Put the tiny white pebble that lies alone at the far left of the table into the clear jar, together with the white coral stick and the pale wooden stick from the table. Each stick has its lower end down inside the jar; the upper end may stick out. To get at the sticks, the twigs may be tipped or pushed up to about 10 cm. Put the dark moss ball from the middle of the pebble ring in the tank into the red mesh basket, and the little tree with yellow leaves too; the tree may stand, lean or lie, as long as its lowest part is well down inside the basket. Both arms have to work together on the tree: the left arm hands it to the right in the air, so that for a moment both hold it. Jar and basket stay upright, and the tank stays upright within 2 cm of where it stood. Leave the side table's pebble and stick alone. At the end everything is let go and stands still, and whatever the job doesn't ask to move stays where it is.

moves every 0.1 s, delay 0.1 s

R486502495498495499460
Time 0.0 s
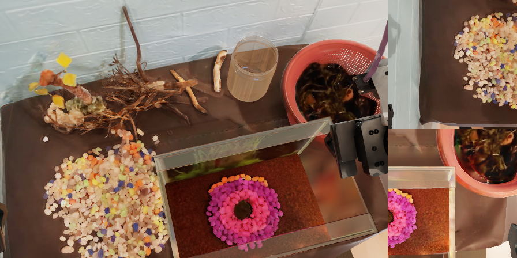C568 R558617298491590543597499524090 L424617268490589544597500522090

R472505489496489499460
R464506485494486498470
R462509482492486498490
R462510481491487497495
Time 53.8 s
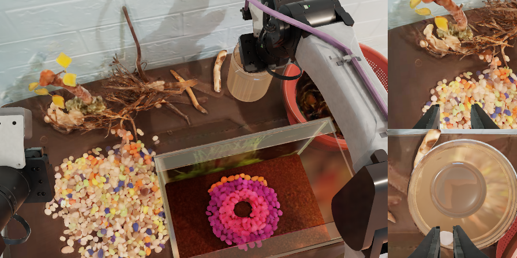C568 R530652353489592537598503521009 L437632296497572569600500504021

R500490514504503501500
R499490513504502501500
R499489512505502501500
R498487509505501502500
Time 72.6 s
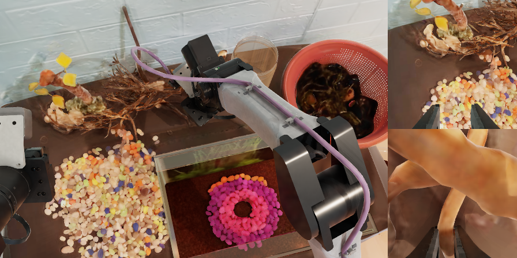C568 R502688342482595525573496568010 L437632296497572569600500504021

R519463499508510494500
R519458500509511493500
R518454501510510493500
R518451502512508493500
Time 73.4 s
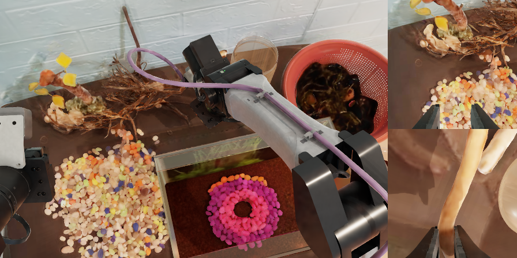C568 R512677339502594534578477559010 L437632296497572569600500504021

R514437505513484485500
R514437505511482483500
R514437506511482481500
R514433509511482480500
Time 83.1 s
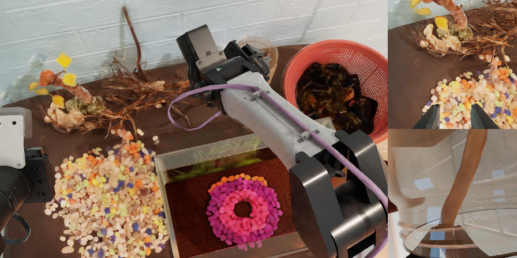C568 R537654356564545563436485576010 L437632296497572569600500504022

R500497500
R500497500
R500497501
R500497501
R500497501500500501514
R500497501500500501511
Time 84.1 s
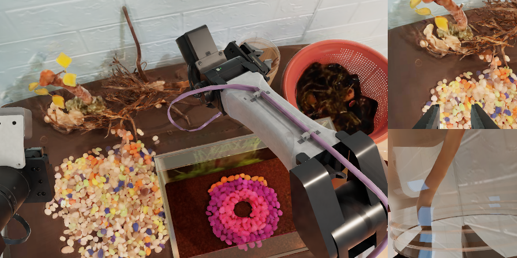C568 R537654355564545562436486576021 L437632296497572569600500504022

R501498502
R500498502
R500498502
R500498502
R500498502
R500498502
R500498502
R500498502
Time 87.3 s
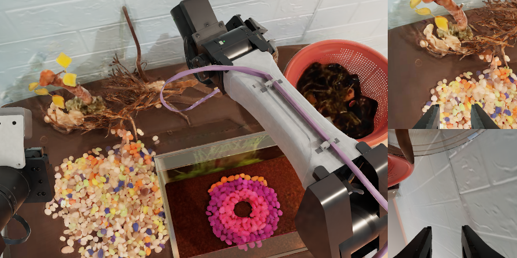C568 R534637355562547563444471577021 L437632296497572569600500504022

R482533482505515519500
R482535484505516519500
R482533485506516520500
R481530485507517521500
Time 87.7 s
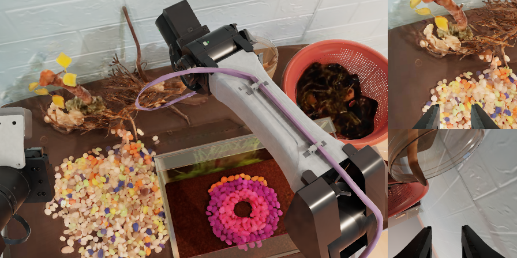C568 R529641351560554559461456581021 L437632296497572569600500504022

R481528485508517521500
R480528485508517521500
R480530485508517521500
R480530486508516521500
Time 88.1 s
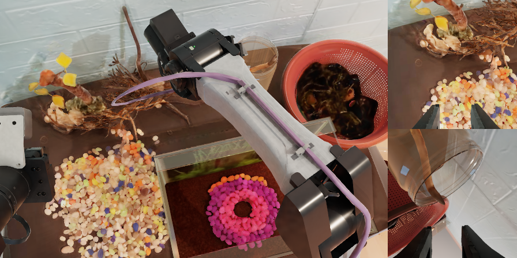C568 R524644347556561556484441579021 L437632296497572569600500504022

R480532487508516520500
R482534488507516520500
R481532490508517521500
R482531493509517522500
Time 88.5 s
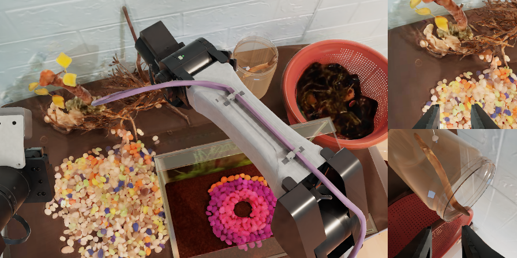C568 R519649343551566554507434574021 L437632296497572569600500504022

R482530496510516522500
R483531499510516522500
R483527503511515523500
R484524510512515524500
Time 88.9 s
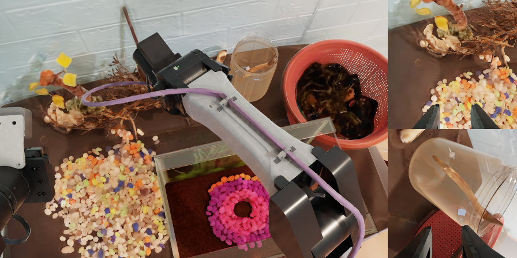C568 R515657342546571553530431566021 L437632296497572569600500504022

R485524514513515524500
R488523519514515525500
R490525521514515525500
R494525520513515525500
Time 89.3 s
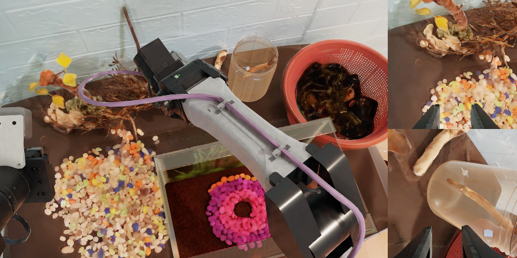C568 R511663344538573556551433553021 L437632296497572569600500504022

R495522520513515524500
R494515515511512519500
R493512512510511518500
R495511509510511517500
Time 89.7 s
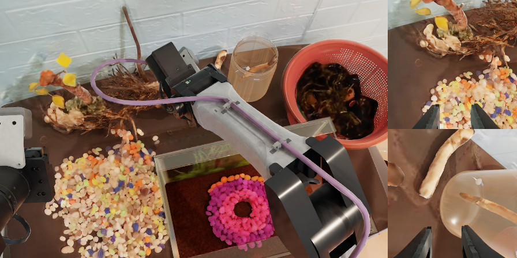C568 R511670348532574559568439540021 L437632296497572569600500504022

R498512507509511516500
R499507506507509513500
R498502508508509513500
R498501507508509514500
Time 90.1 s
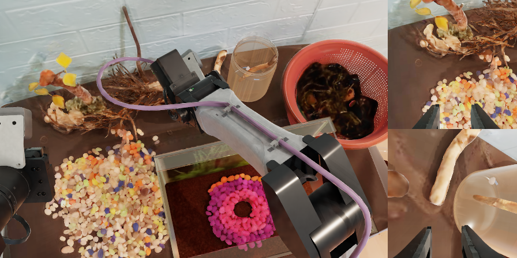C568 R511674349529575560577445532021 L437632296497572569600500504022

R499504505508510515500
R500504505508510514500
R499499506507508512500
R498496507506506509500
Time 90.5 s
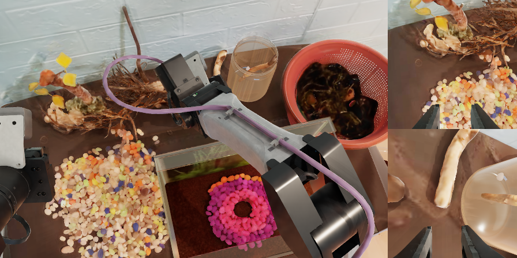C568 R511677349526575561584451524021 L437632296497572569600500504022

R498493506505504507500
R499493505504503505500
R500494504504503504500
R500494504504503504500
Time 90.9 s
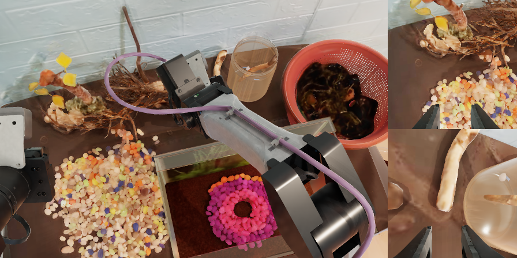C568 R511677349525574562586454521021 L437632296497572569600500504022

R500494504504502504500
R500495504503502503500
R501495503503502503500
R501495504503502503500
R501495504503502503500
R500495504503502503500
R500495503503502503500
R500495503503502503500
R500495503503502503500
R500495503503502503500
R500495503503502503500
R500496503503502502500
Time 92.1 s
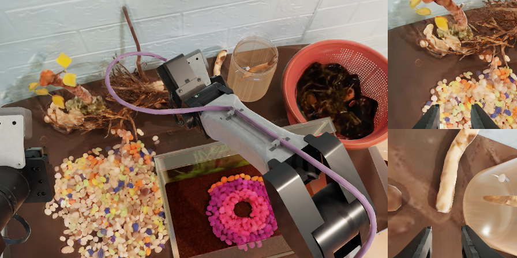C568 R511677349524574563587454520021 L437632296497572569600500504022

R500497502502502502500
hold
hold
hold
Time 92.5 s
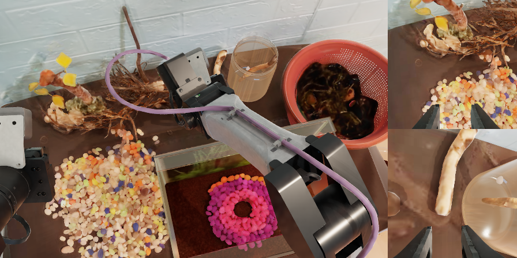C568 R511676350524573564588456518021 L437632296497572569600500504022

R503506504500500499507
R505512507500499499507
R506517509500498498505
R506523509499497498500
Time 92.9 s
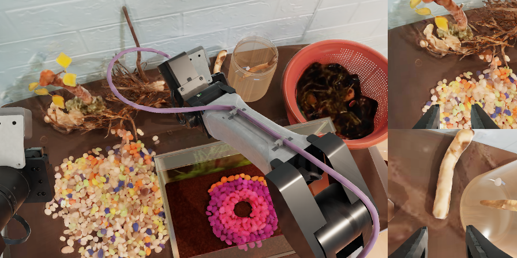C568 R512676351524573565588456517027 L437632296497572569600500504022

R504527507497496497500
R502530506497496497500
R501533504496496496500
R501535503495497496500
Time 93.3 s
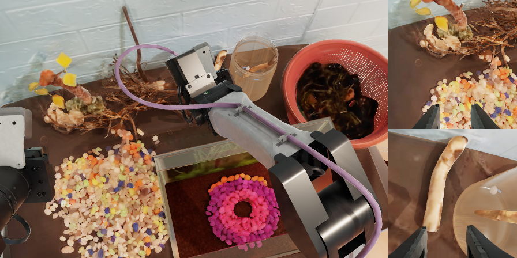C568 R513677354522571566589457517028 L437632296497572569600500504022

R501535501495497496500
R501533501496497496500
R501528501496498497500
R501528499496498497500
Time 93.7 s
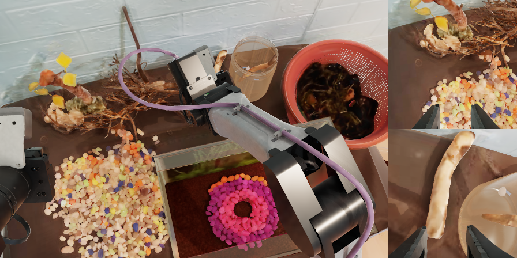C568 R514680355522572566588456518028 L437632296497572569600500504022

R501531497496498497500
R501531496496498497500
R501530495495498496500
R501528496495498496500
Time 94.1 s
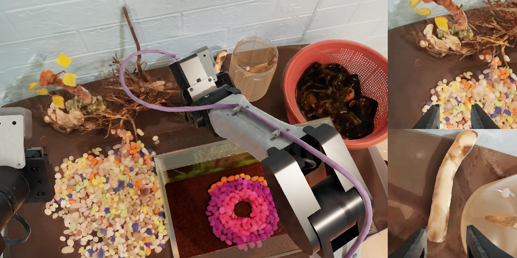C568 R514682356522571566588457517028 L437632296497572569600500504022

R501525497496498496500
R501524497496498496500
R501524497496498496500
R501524496495498496500
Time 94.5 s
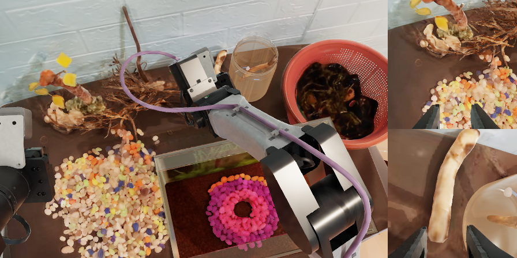C568 R514682356522571567588457518028 L437632296497572569600500504022

R501524496495498496500
R501524496495498496500
R501524496495498496500
R501524496495498496500
R501521496496498497500
R500511498498499498500
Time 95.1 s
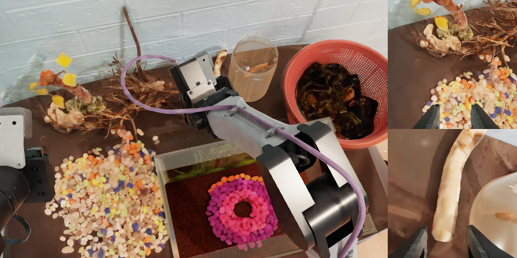C568 R514686355523572565587455519028 L437632296497572569600500504022

R501511497497499499500
R501511497497499499500
R501511497497499499500
R501511497
R501511497
R501511497
R501511496
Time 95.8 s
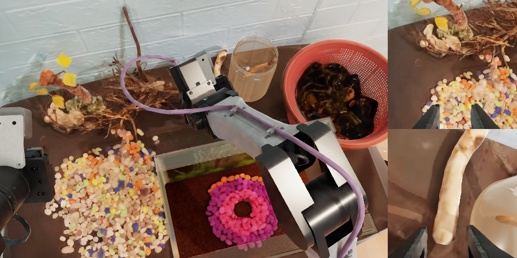C568 R514686356522572566587455520028 L437632296497572569600500504022

R502511496497500499500
R502511496497500499500
R502511496497500499500
R502511496497500499495
R502512495497500498495
R502512495497500498495
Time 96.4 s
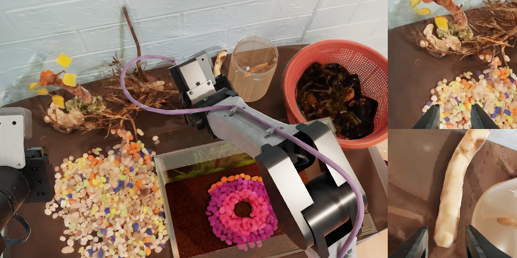C568 R513686356522572566587455519025 L437632296497572569600500504022

R503511494496500498495
R503511494496500498495
R503511494496500498495
R504511494496500498495
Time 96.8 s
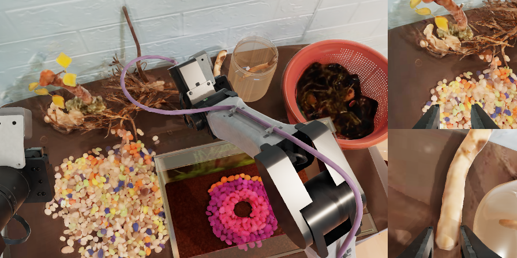C568 R513686356522571567587455519018 L437632296497572569600500504022

R503510494496500498495
R503510494496500498495
R503510494496500498495
R503510494496500498508
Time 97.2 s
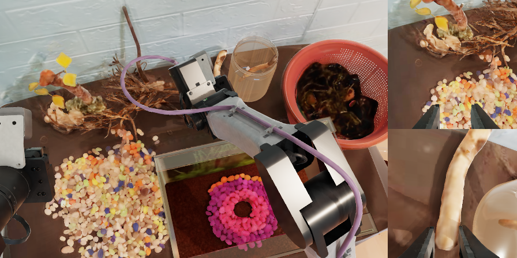C568 R513686356522571567587455519017 L437632296497572569600500504022

R503511493496500498500
R503511493496500498500
R503511493496500498500
R503510494496500498500
R503511493496500498500
R501503497498500499500
R499495501501500500500
R499492502
R499488502502500501500
R498485503503500502500
R498481503503500502500
R499477497501503502500
R499473490499505502500
R500467485498507502500
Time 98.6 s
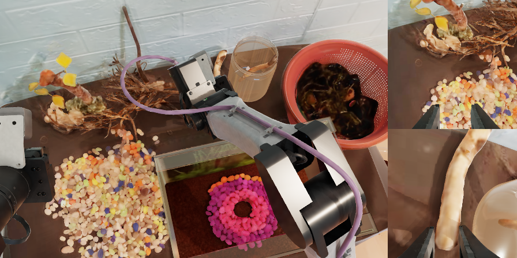C568 R513686356522572566588455519017 L437632296497572569600500504022

R502461482497508503500
R499452482499507506500
R495443485501505509500
R491433491504503513500
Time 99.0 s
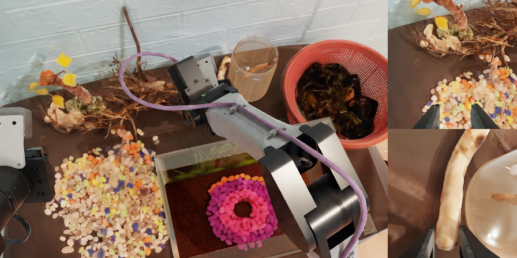C568 R515684351526577559589457517017 L437632296497572569600500504022

R489427495506502515500
R487423498507502518500
R488423499507503520500
R491423500506506524500
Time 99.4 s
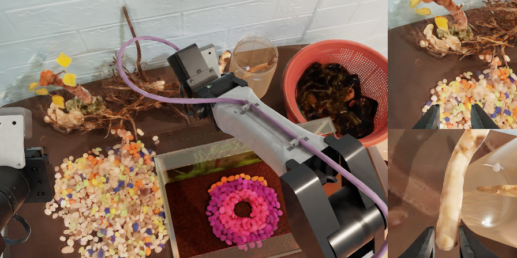C568 R513672348518580558593467516017 L437632296497572569600500504022

R493423499505508527500
R498426500504512528500
R500429500503514528500
R500435498502515528500
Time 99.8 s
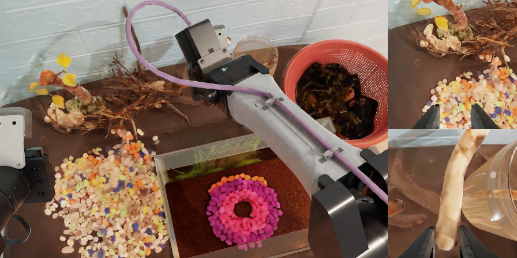C568 R512659349505582558599487509017 L437632296497572569600500504022

R500439497501516528500
R501441496500516528500
R501440497500517528500
R502440497500517527500
